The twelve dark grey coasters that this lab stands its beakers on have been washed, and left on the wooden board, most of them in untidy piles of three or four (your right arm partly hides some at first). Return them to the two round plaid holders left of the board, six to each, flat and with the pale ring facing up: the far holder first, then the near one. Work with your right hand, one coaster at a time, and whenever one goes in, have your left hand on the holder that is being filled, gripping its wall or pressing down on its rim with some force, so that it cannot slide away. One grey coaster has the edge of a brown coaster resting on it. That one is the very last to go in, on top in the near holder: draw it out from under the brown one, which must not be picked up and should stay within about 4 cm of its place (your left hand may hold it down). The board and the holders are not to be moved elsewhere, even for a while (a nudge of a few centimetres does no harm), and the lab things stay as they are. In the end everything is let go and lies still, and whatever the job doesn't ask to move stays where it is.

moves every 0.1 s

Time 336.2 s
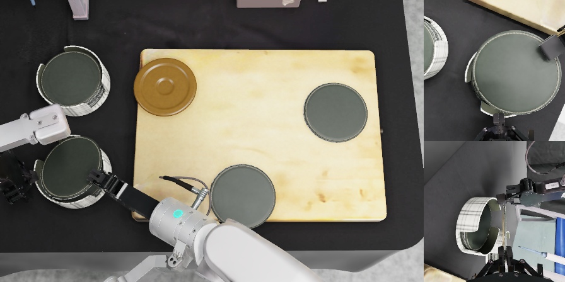C573 R445701295420537547468407519004e559657217 L418714296524596511541500409000e338610267

hold
hold
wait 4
R499503499 L499503499
R498507499 L499505498
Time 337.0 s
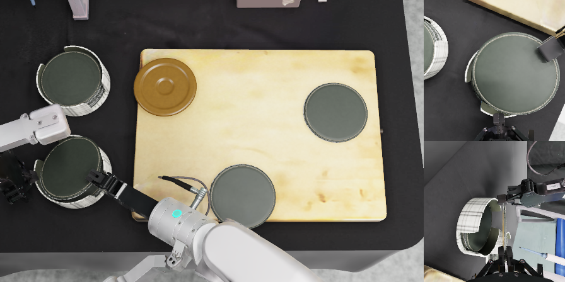C573 R445702295420537547468407519004e559657218 L418714296524596511541500409000e338610267

R495514501 L499505498
R492519503 L499505498
R493515503 L499504498
R495508503 L499504498
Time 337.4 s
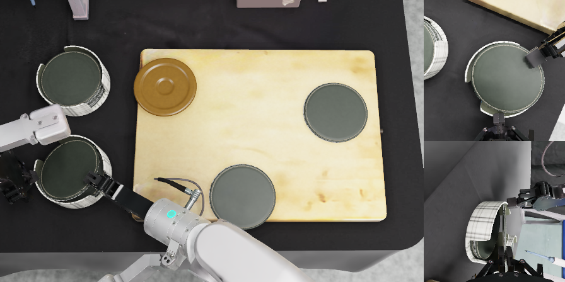C573 R442708296420538547468407519004e556661218 L418714296524596511541500409000e338610267

R498504502500500500518 L499505498
R499504501500500500518 L499505498
R501503499500500500514 L499504498
R503502498 L499504498
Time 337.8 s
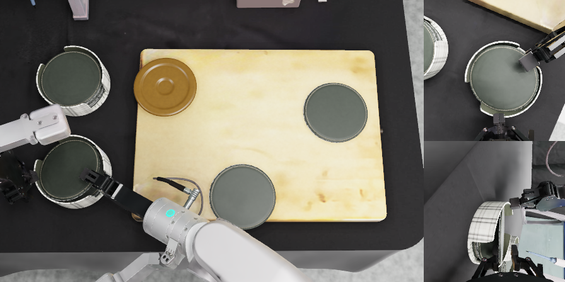C573 R442709296420538547468407519019e555661218 L418714296524596511541500409000e338610267

R509500495 L499505498
R514499492 L499505498
R517488490 L499504498
R517479489 L499504498
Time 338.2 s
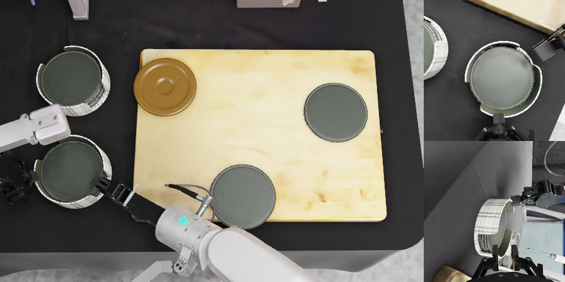C573 R447707293420538547467408520019e559657216 L418714296524596511541500409000e338610267

R522484501496506502521 L499505498
R526494511490512503521 L499505498
R529500516488515503514 L499505498
R529500515489515503500 L499504498
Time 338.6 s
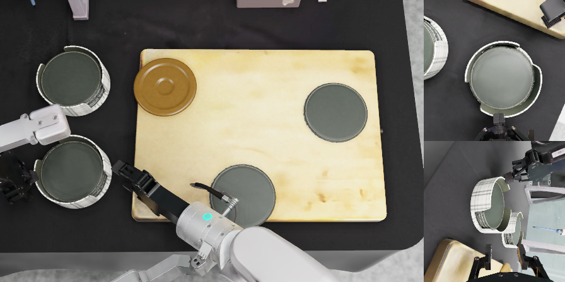C573 R458705297427541554477410537039e564651213 L418714296524596511541500409000e338610267

R529500515489515504500 L499504498
R528500515489515504500 L499505498
R528500515489515504500 L499505498
R527500515490515504500 L499505498
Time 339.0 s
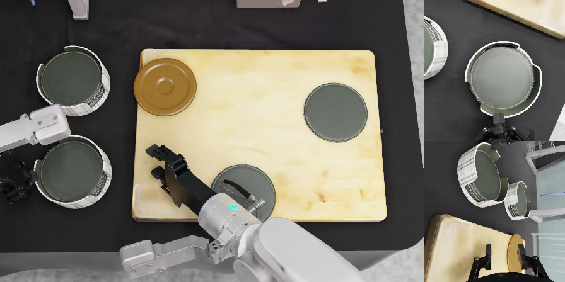C573 R469706303437546562493417555039e566647211 L418714296524596511541500409000e338610267

R527500515490515505500 L499502499
R527500515490515506500 L500500500
R528500515490516505500
R529500515491516505500
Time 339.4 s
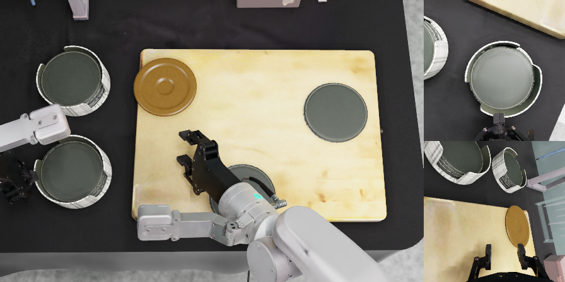C573 R481706309447551568514426566039e567646210 L418714296524596511541500409000e338610267

R528500515491516506500
R528500515491516506500
R529500516492516506500
R529501517492516506500
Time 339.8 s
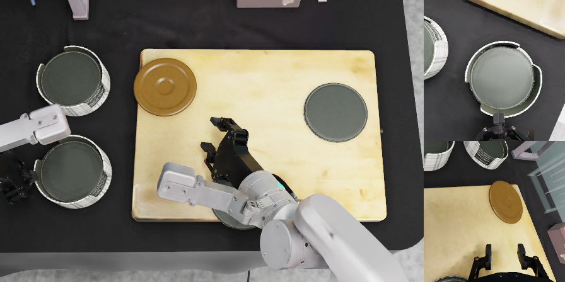C573 R491707314458556572536438570039e567645209 L418714296524596511541500409000e338610267

R529501516492517507500
R528501516493517507500
R528501516493517507500
R528501516493517507500
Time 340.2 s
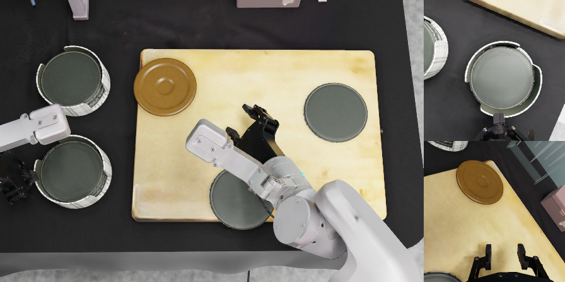C573 R503707320469560574558451565039e565648208 L418714296524596511541500409000e338610267

R528500516493517507500
R528500515493517508500
R528499516495517508500
R528499517495518508500
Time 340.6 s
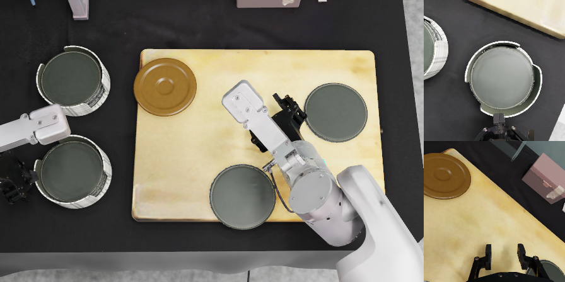C573 R513708326480564574577464552039e562653208 L418714296524596511541500409000e338610267

R528500516495518508500
R527499517495517508500
R528499516495517508500
R528498517496518508500
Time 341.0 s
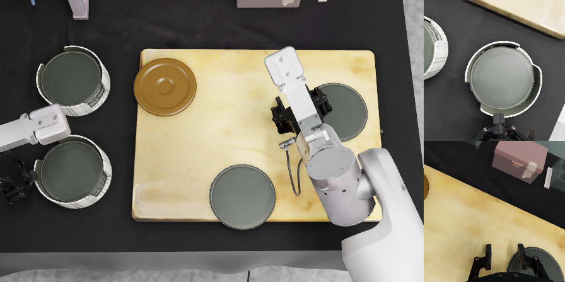C573 R524709331490568572591478534039e557660210 L418714296524596511541500409000e338610267

R528499517496518508500
R526499516496518509500
R516498510498511505500
R514498509499509505500e496503508
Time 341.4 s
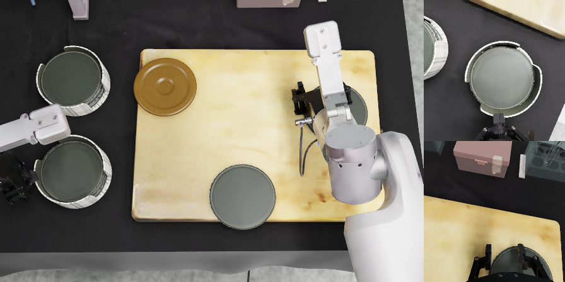C573 R532709336497571570598489516039e551666213 L418714296524596511541500409000e338610267

R517500509498511505500e496503509
R519500509498511504500
R509499506499506503500
R509499505499505503500
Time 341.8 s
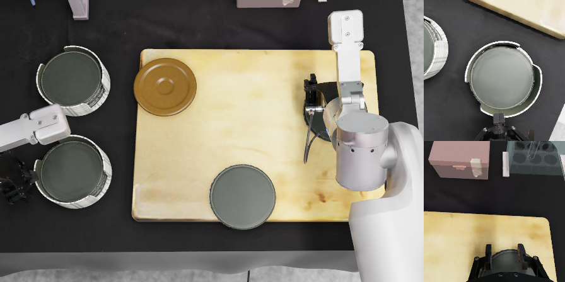C573 R537709339501573569600494504039e549668216 L418714296524596511541500409000e338610267

R509500505499506503500
R510499505499506502500
R508499504499505502500e502498505
R508499504500505502500e504496505
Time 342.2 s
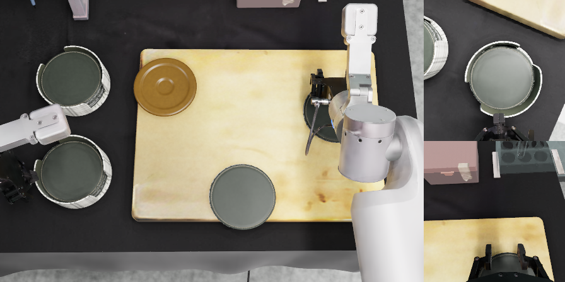C573 R540709341504573568600498497039e548669218 L418714296524596511541500409000e338610267

R509500504499505501500
R508501503499505502500
R504499502500503502500
R503499501e504497501
